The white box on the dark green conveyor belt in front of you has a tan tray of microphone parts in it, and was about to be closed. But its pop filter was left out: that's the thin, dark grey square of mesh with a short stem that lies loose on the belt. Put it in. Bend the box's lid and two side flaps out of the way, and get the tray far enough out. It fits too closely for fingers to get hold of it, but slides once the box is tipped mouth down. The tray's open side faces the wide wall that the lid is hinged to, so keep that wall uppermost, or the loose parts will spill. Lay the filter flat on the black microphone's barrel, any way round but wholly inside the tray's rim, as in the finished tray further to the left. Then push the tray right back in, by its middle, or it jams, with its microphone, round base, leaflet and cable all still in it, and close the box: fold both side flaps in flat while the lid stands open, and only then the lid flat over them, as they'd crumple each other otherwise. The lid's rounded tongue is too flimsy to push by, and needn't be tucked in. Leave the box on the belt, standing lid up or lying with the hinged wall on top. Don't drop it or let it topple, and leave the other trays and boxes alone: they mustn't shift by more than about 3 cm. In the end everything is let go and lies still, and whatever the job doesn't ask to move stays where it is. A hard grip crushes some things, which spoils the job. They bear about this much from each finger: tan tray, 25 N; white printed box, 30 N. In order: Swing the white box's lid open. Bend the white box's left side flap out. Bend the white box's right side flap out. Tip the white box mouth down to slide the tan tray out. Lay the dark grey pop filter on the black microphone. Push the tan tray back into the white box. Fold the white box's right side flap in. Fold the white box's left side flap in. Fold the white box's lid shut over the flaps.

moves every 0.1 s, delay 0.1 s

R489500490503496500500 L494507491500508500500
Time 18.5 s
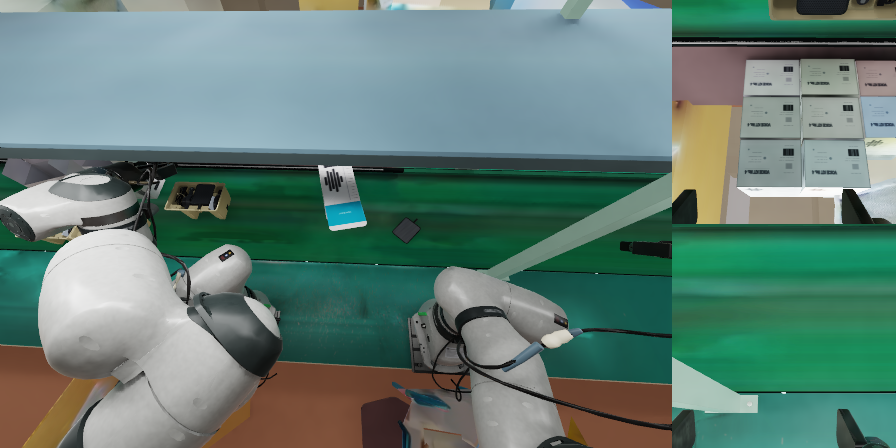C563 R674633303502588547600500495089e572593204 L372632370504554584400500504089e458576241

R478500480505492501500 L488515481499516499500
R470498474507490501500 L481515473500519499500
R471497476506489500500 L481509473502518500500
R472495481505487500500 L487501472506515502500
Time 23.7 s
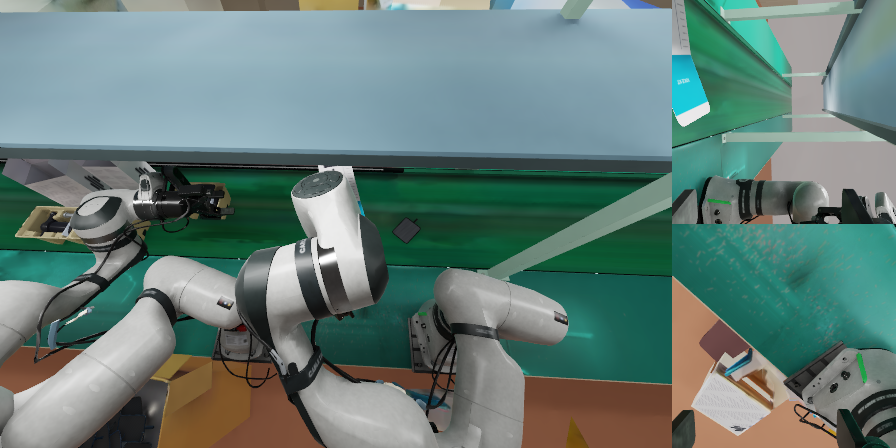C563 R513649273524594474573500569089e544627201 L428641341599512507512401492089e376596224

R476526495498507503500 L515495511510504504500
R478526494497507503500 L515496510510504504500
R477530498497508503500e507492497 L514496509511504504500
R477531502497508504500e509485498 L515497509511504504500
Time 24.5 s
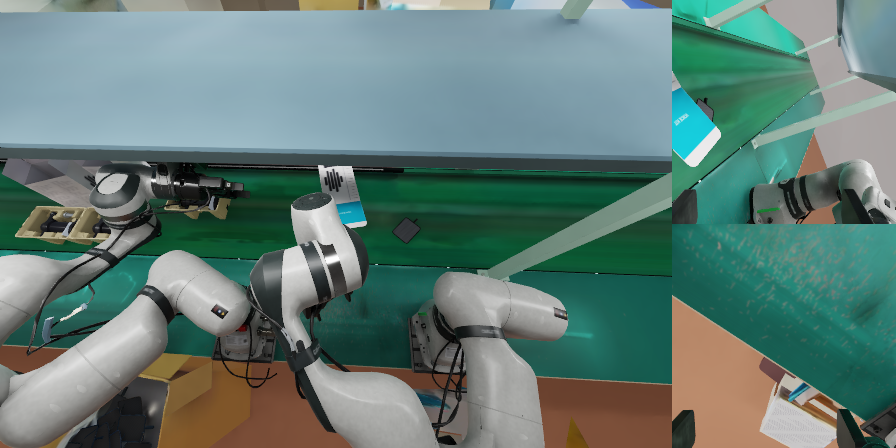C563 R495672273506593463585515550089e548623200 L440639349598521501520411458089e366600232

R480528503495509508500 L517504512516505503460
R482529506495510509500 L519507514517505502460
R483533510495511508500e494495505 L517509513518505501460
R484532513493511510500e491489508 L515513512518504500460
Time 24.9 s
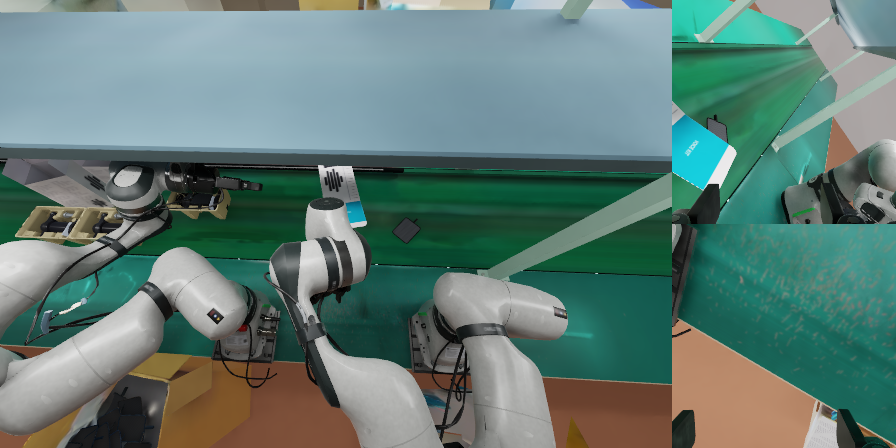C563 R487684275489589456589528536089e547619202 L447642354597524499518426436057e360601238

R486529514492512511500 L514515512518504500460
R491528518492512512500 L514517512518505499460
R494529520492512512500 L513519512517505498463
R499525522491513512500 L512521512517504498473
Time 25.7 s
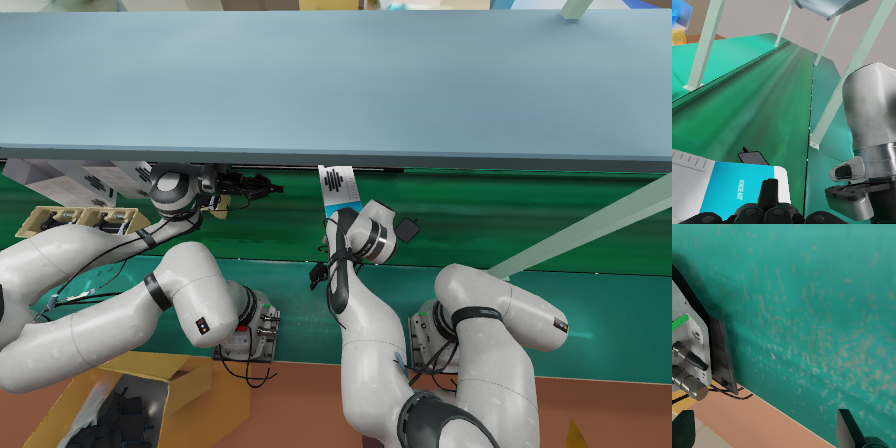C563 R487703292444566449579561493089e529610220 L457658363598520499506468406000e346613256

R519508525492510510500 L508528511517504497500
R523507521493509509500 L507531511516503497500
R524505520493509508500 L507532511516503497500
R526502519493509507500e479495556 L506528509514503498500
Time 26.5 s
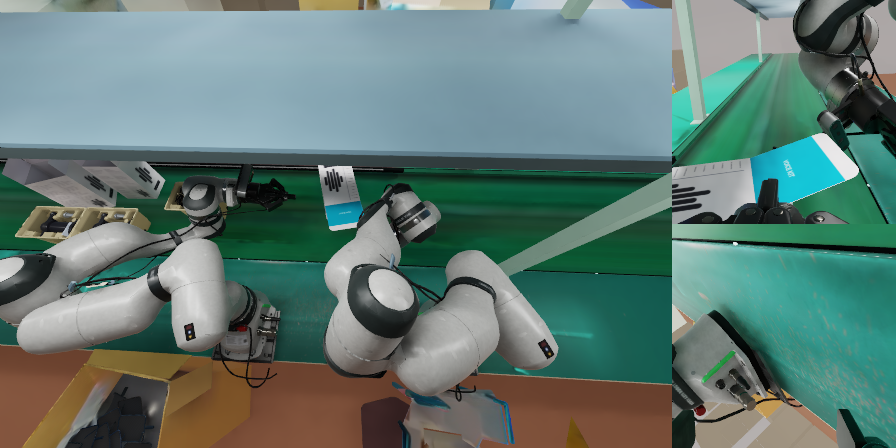C563 R508705310419541458557572460089e511607263 L462680369599515497496508400000e340630273

R531498513495506504500 L504522507511502500500
R517499507497503502500e500502532 L502513505506501500500
R515500506498503501500e502499527 L502515505506501500500e500501513
R514499503497503501500 L502518506509502502500e500499514
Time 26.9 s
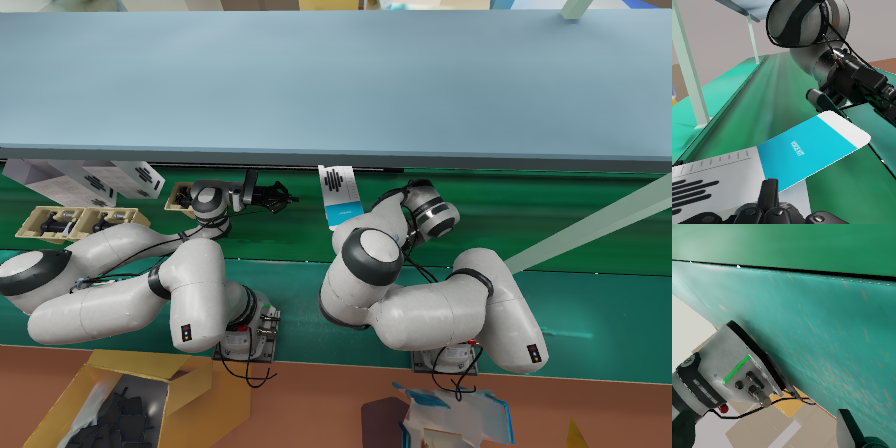C563 R517704315415537462552572454089e509611280 L463686372599515497494521402000e339635278

R519498505497505501500 L503522506509502502500
R515498505498503502500 L503512505505501501500
R509501502498502500500 L501509504505500501500
R507504499498502499500 L500509503506500503500e501493506
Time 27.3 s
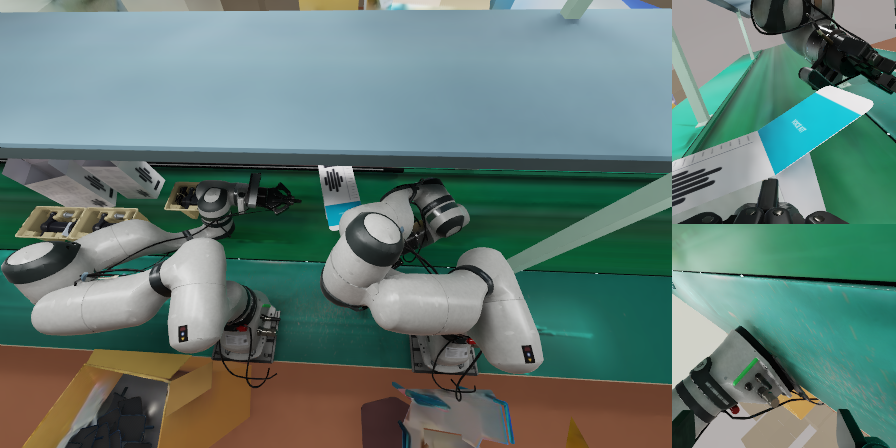C563 R523704317413535465548571448089e510612287 L464693373598518497491530405000e339636282

R509504500499504499500 L501510503505500503500e501491510
R508503502499504500500 L502509503504500503500
R507502502499503500500 L502507503503500502500
R506503501499503500500e503499511 L501508502503500502500
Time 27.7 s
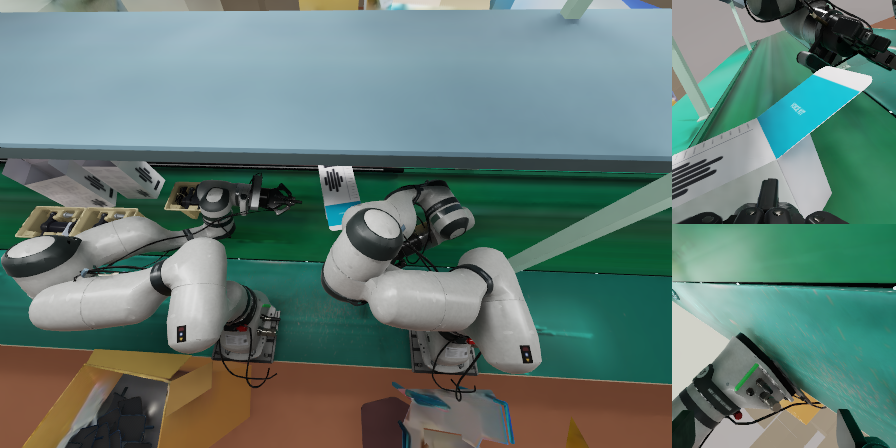C563 R527705317411535470547569445089e510613290 L465696375598522498490536407000e340634284

R507502500498503500500e504498511 L501509502504500502500
R506502500 L501507503503500502500
R503500500 L501503502
hold
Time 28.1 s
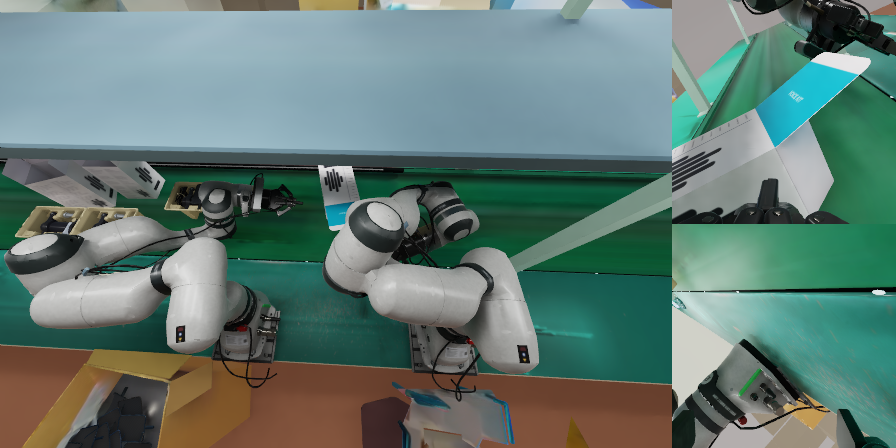C563 R529705318411535472545568442089e511613293 L465698375597524499489539409000e340634285

R499500498
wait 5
R497501509503499495500 L508503489501500499500
R494501519506498491500 L516506477502500498500
R491496523507497488460 L522507470502500497500
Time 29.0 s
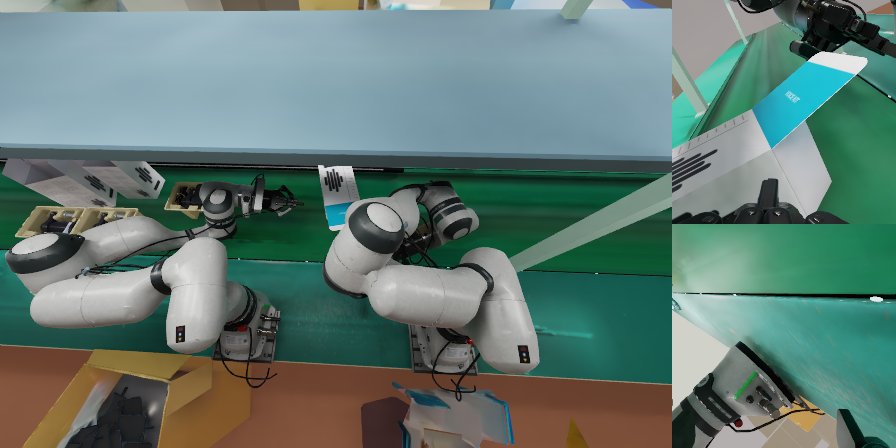C563 R528706321413542472550568446089e511612288 L468700371597524498488540409000e340635285

R493493518507497488460 L520506472502500497500
R498491516508498488460 L518506474503500497500
R499490515507499488460 L519507474503500497500
R498489512507498487460e501501454 L521506474502500497500e500507500
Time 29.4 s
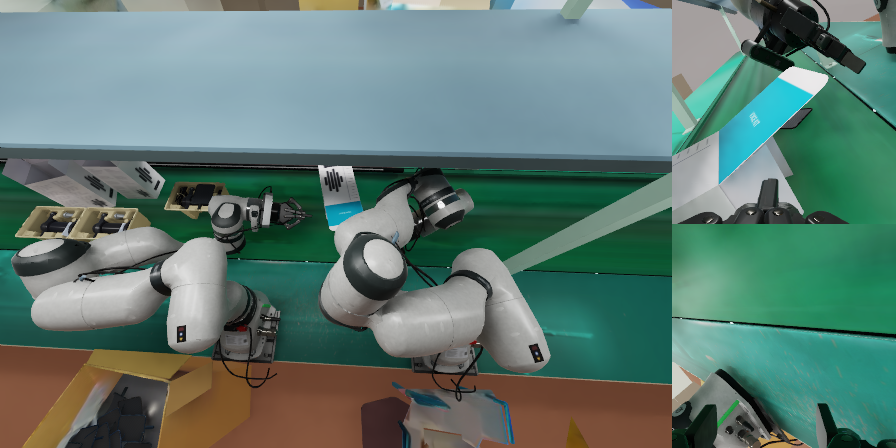C563 R527703327422556473562564454062e509610273 L475702361598520498489543411000e339638283

R497489511507498487460e503503453 L522506476502500498500e500506505
R497488509507499488460 L527505486
R497490509508499488462 L533504495
R497492507508499488472 L536503504
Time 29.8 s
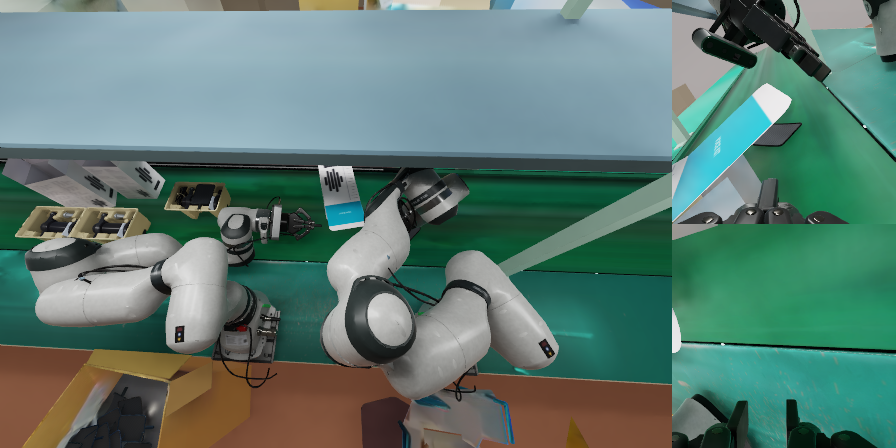C563 R525699333436574479575555464019e511612252 L487703353598517499491546412000e340642288

R494493507508499488482 L535503506
R494495506508499490491 L519487507500499500500
R495497506508499492500 L504471507499497500500
R496498504506499494500e510504477 L494468504498497500500
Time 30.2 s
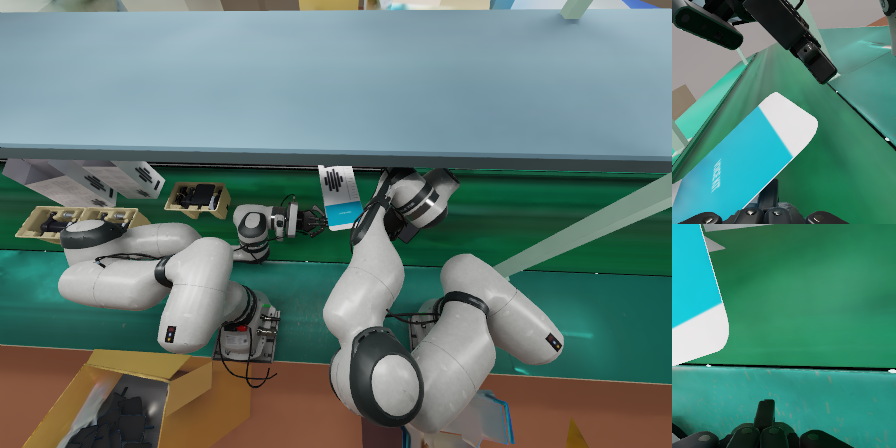C563 R523697335448585487584547472000e514619237 L497698356598517500492545411000e342646299

R494499505507500494500e512501477 L494473507498497500500
R492499506508499494500 L497474516
R492500504506499495500 L499477517499498500500
R493503506508499494500 L497482519498498500500
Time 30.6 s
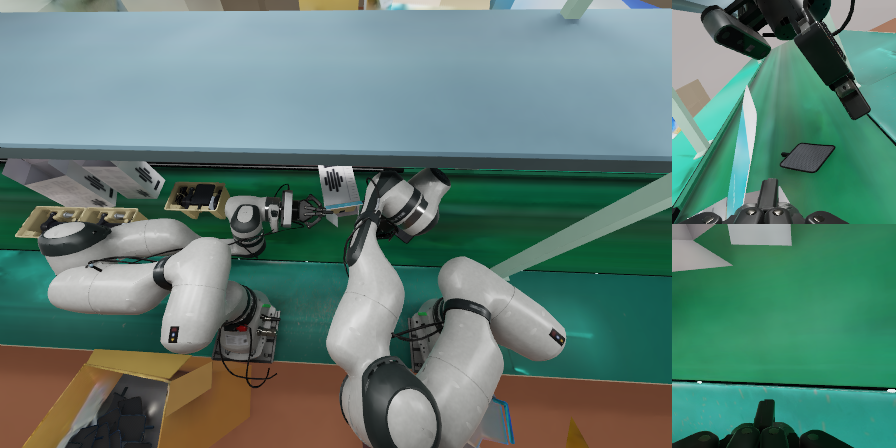C563 R521697336455589493588543477000e519621228 L495689361598517503495544410000e341641296

R493505510511499493500e516504476 L496484523498497500500
R488506510513498493500e522501471 L495485531
R485506507512498494500 L496489531499498500500
R490508510513498495500 L496498533498498499500
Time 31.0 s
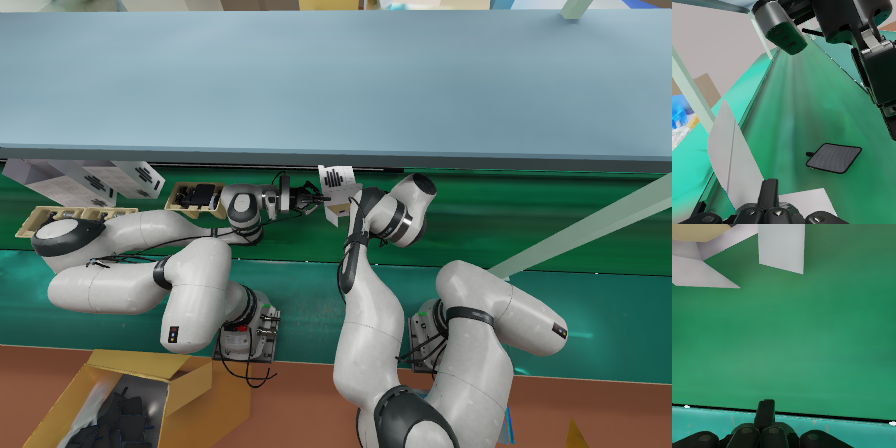C563 R517699340464593506592537486000e525624218 L493682371598518507498542409000e342639298

R492510514514498495500e516508482 L496501533498497499500
R490509514515497496500e519499483 L487503515e499495498
R488507512515496497500 L478501495e494487478
R492506513516497497500 L470501484499500501500
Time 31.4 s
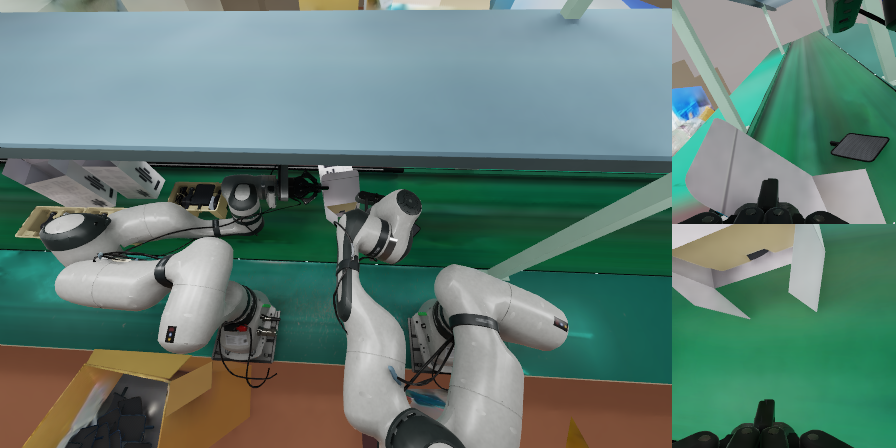C563 R513702345470592526595531500000e533627209 L488683380598518509501540409000e342638299

R495506515517497497500e515510487 L467502487498499501500
R494503513516498498500e515500489 L474507493497499501500
R495500509513498500500 L482510496496499502500
R498499509510499500500 L486509497496499502500
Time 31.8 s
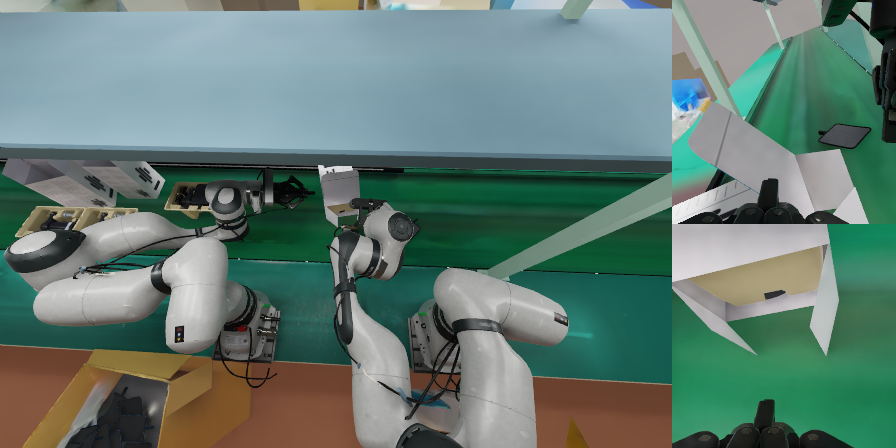C563 R512704350472585545596526510000e539629204 L477685377597520511503537407000e340633287

R499500506506500500500e501496500 L492504498
R498499504505500499500e501488500 L492503498499499501500
R497497503505500500500 L493503499498499501500
R499497505505500500500 L491505498
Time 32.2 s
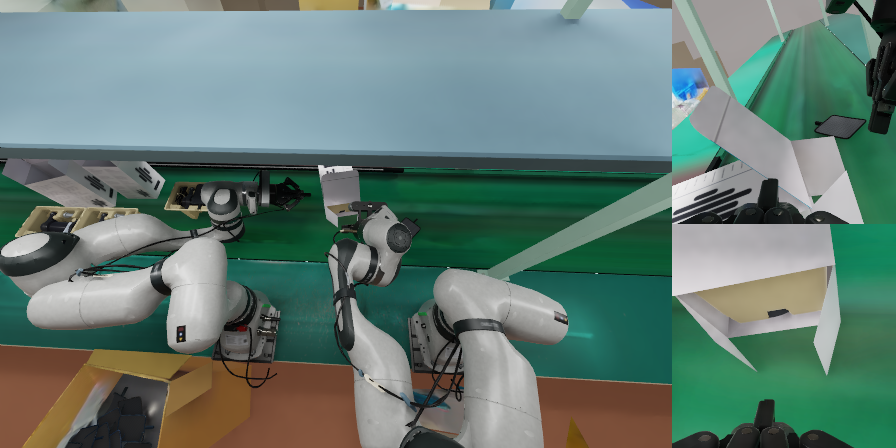C563 R512703352473582551596524512000e541629203 L473686377597522511503534406000e340631285

R500499503505500500500 L492504498498499501500
R499497503505500500500e503497499 L493503499
R499497502505500500500e501491500 L494504498498499501500
R498498503504500500500 L494504498
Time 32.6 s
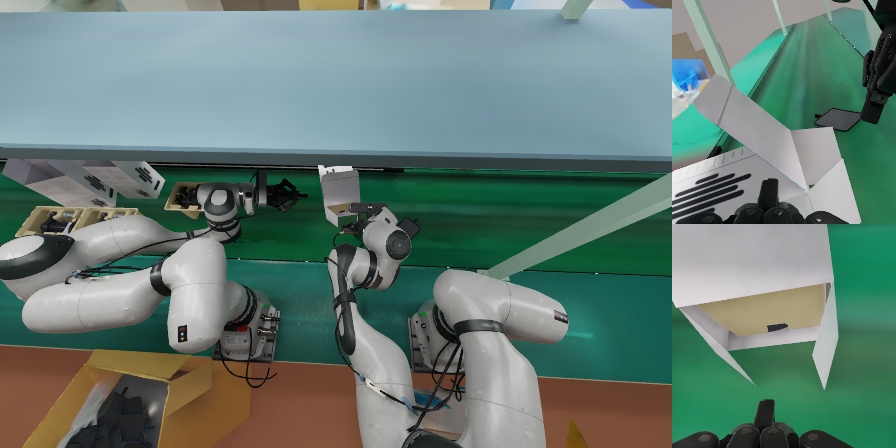C563 R512702353474578557597522514000e542629203 L470688377596524512504532405000e340629283

R499499503 L495503498
R499500502 L498501498
R499499502
R498500501
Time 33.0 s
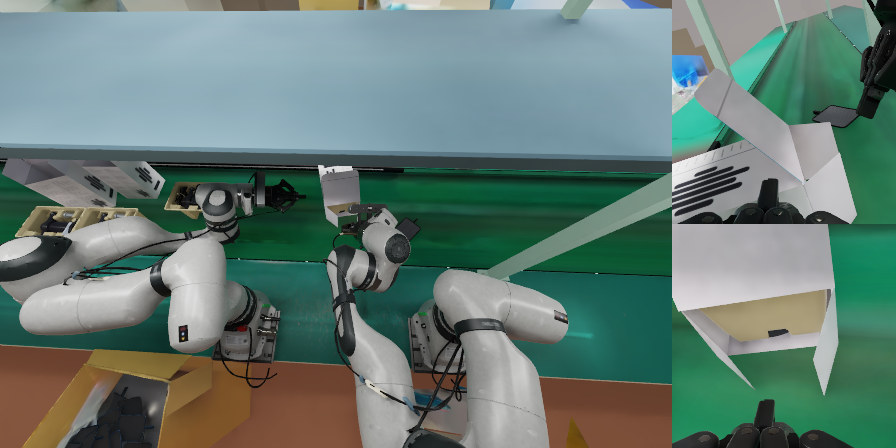C563 R512702354474577558597521514000e542627203 L469689376596524512504531405000e340628282

R498500501
R498499501
hold
hold
hold
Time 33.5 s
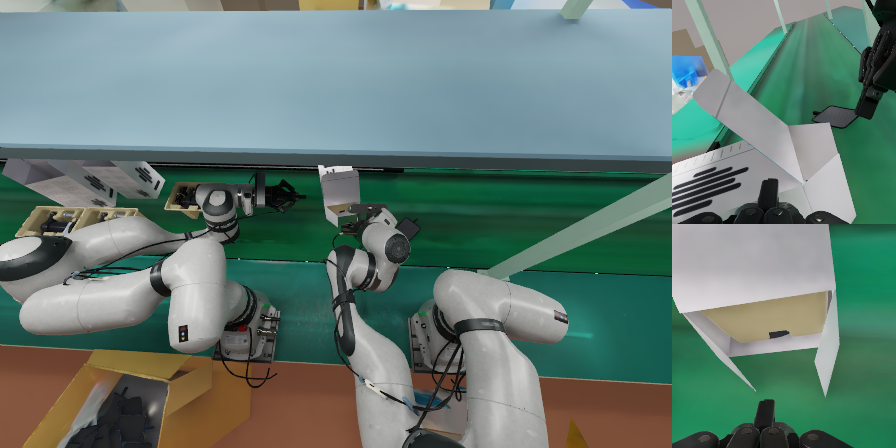C563 R511702354474577559597522514000e539629204 L469689376596524512504531405000e340629283

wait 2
R496508511500499500500 L499504507498499499500
R492515522 L497509514496498498500
R490521531500498499500 L497511520495497498500
R490520531e460503534 L499510519495498497500
R484516522499498500500e470493530 L498510518496498497500
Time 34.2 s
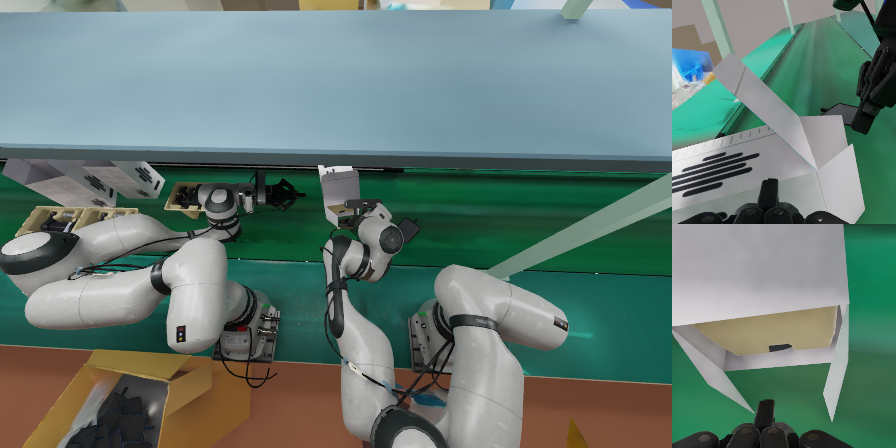C563 R508709364473577558596521516000e530634211 L468693382596522514508525403000e340632286

R480513517 L497510518496497497500
R473507507 L497510518496497497540
R471504497e497491505 L498510518496498498540
R468500486e504484497 L497511519495498498540
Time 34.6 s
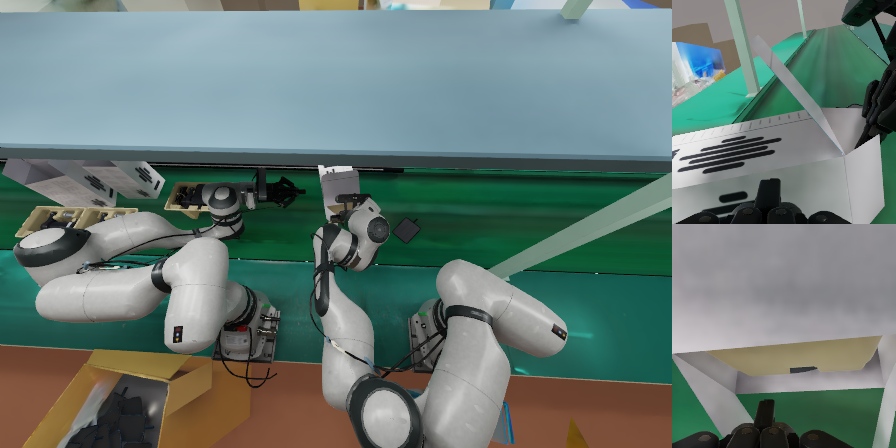C563 R498713368472578557596522517000e523633219 L466697389597520516513519403012e340637291

R470499483 L498510518495498497540
R471500488 L498510518496497497540
R472501490 L497510517496497497540e503506514
R469500498 L499507511497498498540e503498512
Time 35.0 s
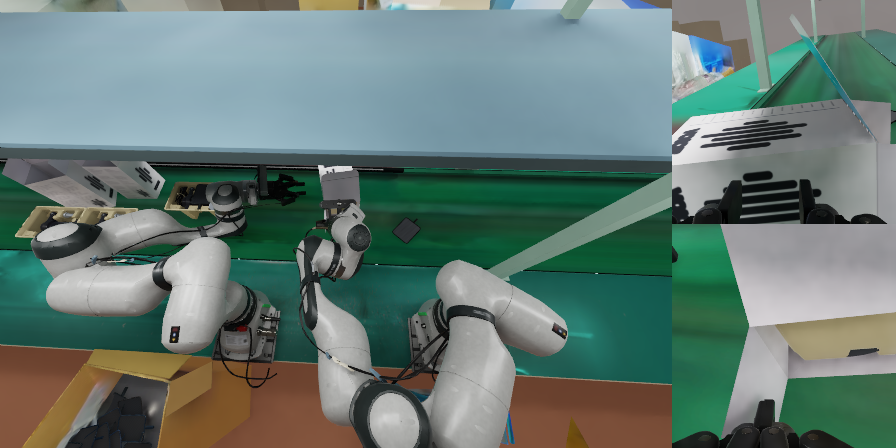C563 R485713363472578557596522517000e523629219 L465702396597517519517511402050e341640296

R469499505 L502502504499500500540
R475500519 L503500500500501500530
R481500528 L500499501500500500521
R491500519 L501500501500499500512
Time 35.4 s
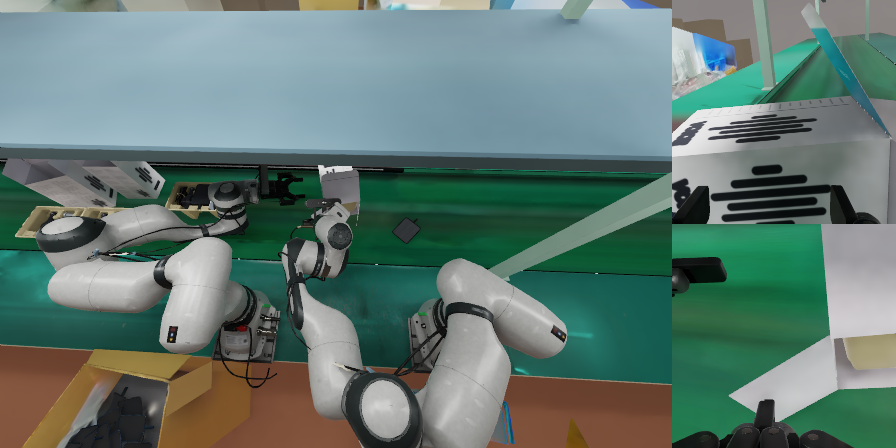C563 R475713367472578557596522517000e521630222 L466702397597517518517510402082e342639299

R496500504 L502500501
R511498486e508489489 L503501501
R523498479e514487482 L502501501e502495506
R532498483500498500500 L502501502e502494507
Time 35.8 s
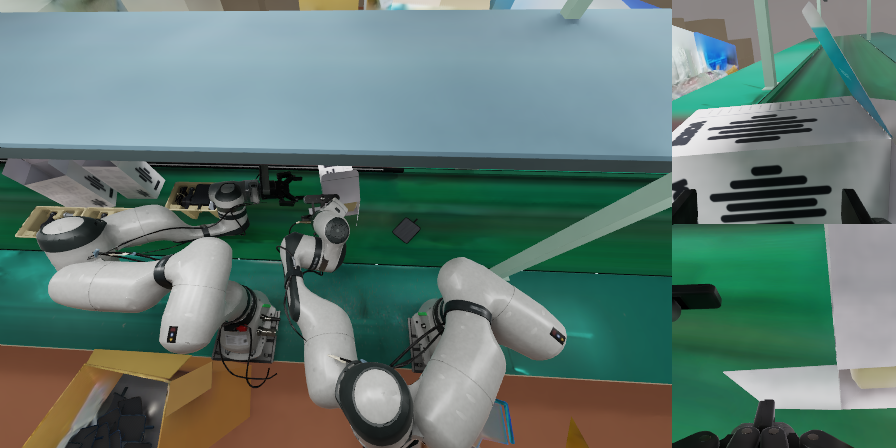C563 R478713367473578557596521517000e519630224 L467703397597517519518510402089e342639300

R531498490500496500500 L502501501
R532499500499496500500 L504501502
R532498505499495501500 L504503501
R531498506499494501500 L506504500
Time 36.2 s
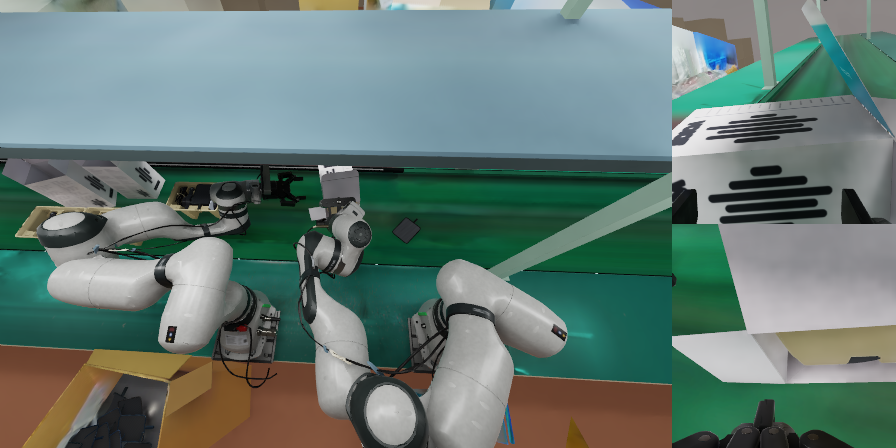C563 R491713366470578555595521522000e522628220 L468703397597518519517510402089e343638302

R533499506499494501500 L506504500500501500500
R532499505499494500500 L506503501e503498509
R531499505500494501500 L505503501e503497509
R531499505500495501500 L505503500
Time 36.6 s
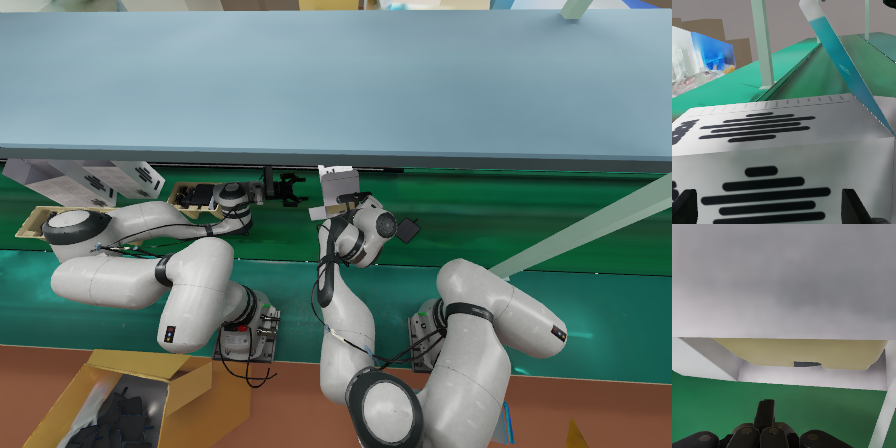C563 R505713369465579551593522529000e521629222 L471705397597518518516510402089e343638304

R532500505500495501500e491494514 L505503500
R534501503500494502500e490492517 L505504500
R533501502500493504500 L506504500
R533500500501493505500 L506503500
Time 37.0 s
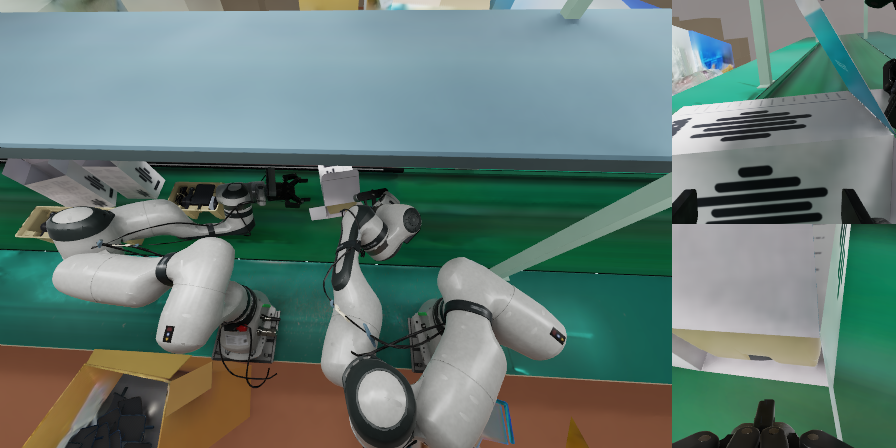C563 R517713370460578549590524536000e518629227 L472706397597518518516510402089e344638306

R532500499501494505500 L506503501500501499500e503498508
R530500506501494505500e483493536 L506503500e503497509
R529501514501494505500e478492552 L506504501
R521500526502494505500 L505503500
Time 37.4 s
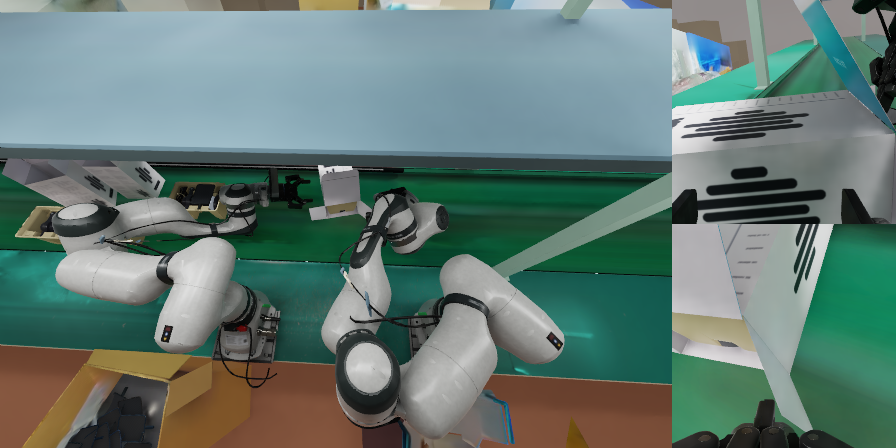C563 R531713372450574545584530545000e511629241 L475708397597517516515510402089e345639308

R514500530501494505500 L504503500
R504502518500497502500e492496537 L505503500
R500502504e499489511 L507503500
R507498495500494504500 L507503500e504498508
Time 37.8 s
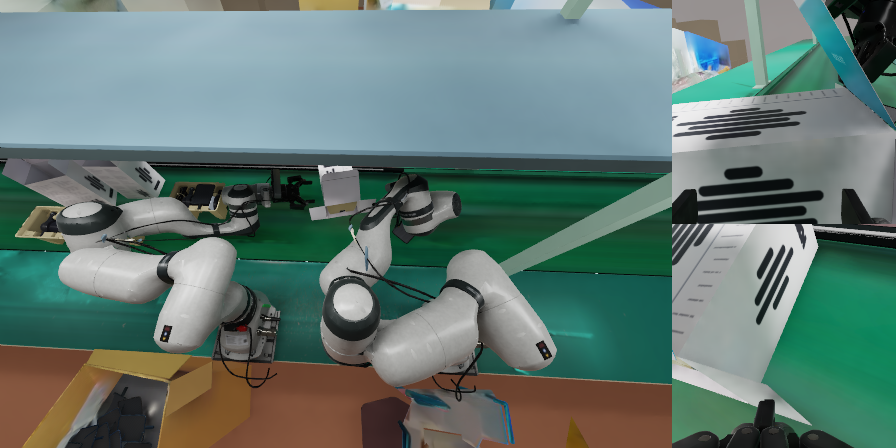C563 R535713381444570544580534549000e505629262 L477709396597517517515510402089e346639310

R519497495500488509500 L506504500e504497508
R530498506500485513540 L505504501500501501500
R526500513500485513540e511505606 L505504501
R509502516499484512540e520502586 L505503500
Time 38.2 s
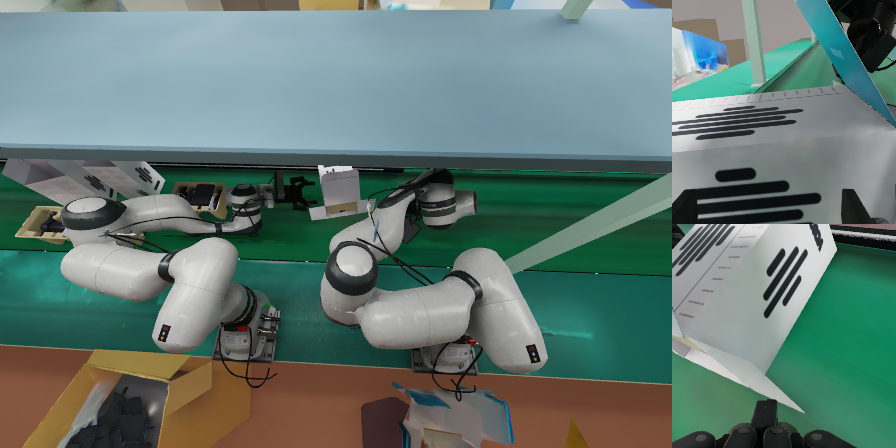C563 R544712382426560532563544563013e507630286 L480710396597518516514511402089e347639313

R500501516499485511540 L505503499
R496501519500485511540 L505503500
R497503522500485511540 L506504500
R494503524499485511540e535502552 L504502501
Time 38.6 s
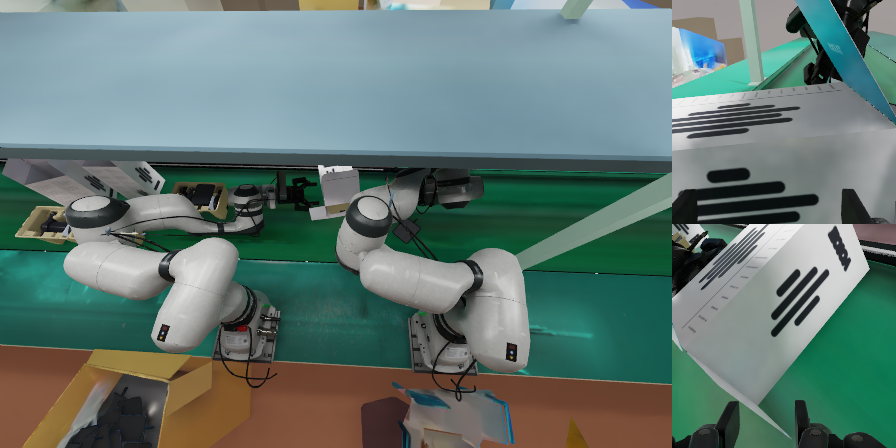C563 R543711388414548517543552574044e516633312 L481711396597518516514510402089e348640314

R494501525499485511540e539497549 L502501502
R492498525500485512531 Le502494504
R492499522500485512522 Le502493504
R495505511500491507513
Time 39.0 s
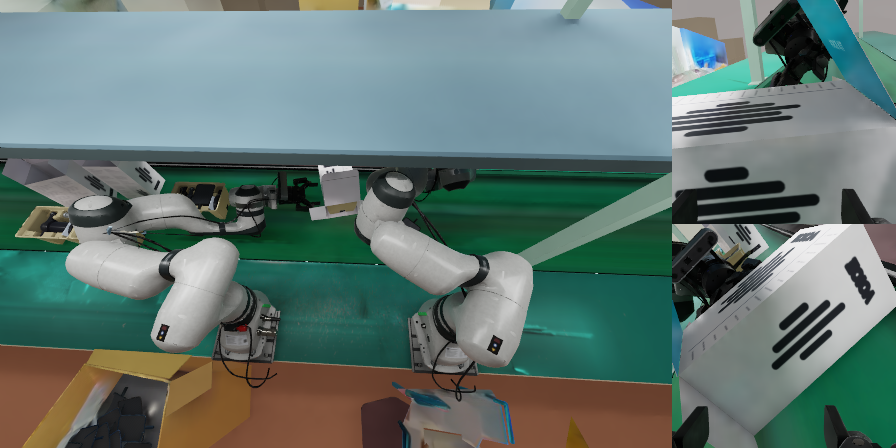C563 R540711399405530495514558580085e531635331 L482712396597518516514510402089e348640315

R493502509500492506505e521496516
R489496508501492506500e520491515
R488497511500490507500
R497501508500495504500
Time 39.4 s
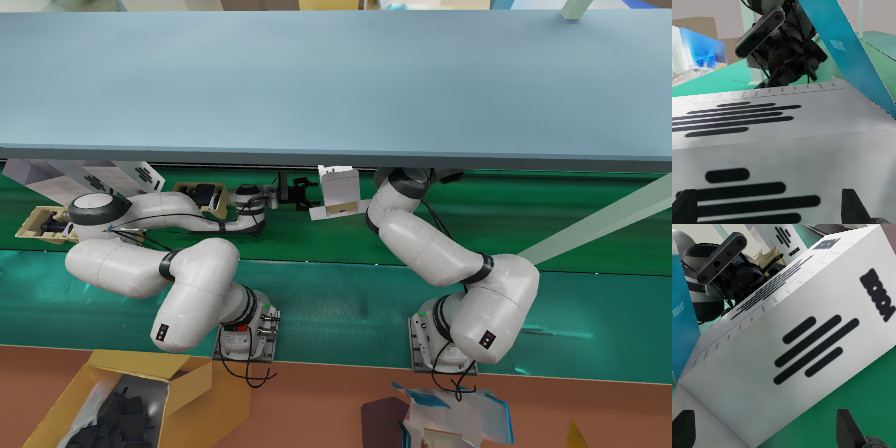C563 R537711402404523485501558581089e539637338 L482712396597518516514510402089e348639316

R497502502500496504500 Le502492504
R492499502501496503500e510495506 Le502492504
R490498505500494503500e514493508
R494499506500495504500
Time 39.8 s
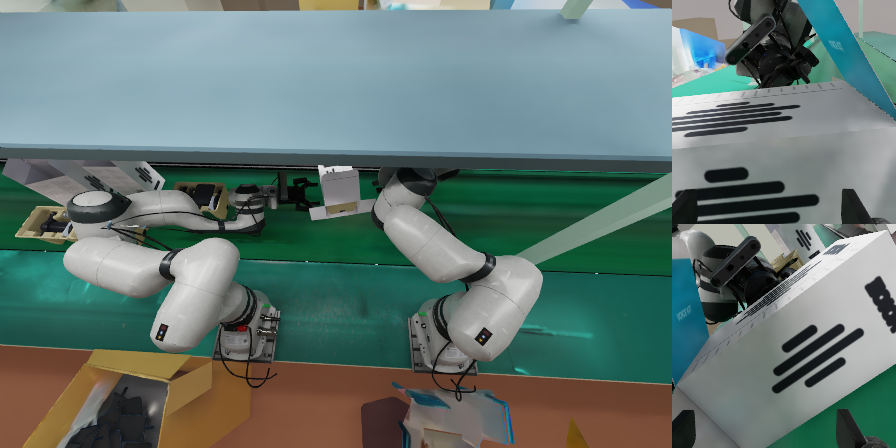C563 R534712403404517478491559581089e545639341 L482711396597518516514510402089e349637317

R496498506501495504500
R494500503500495504500
R495500502500497502500
R498499502e505494503
